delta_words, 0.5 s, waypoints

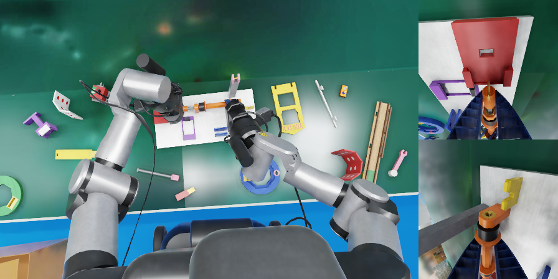R 54 1026 273, -24 70 67, 11 71 -70, 17. L -88 1024 259, 27 96 3, -12 0 99, 18. Camera 1071, 0 99 15, 100 0 0

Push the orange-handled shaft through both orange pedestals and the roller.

R right 0 close 17 L right 11 up 1 away 2 tipaway 0 close 18
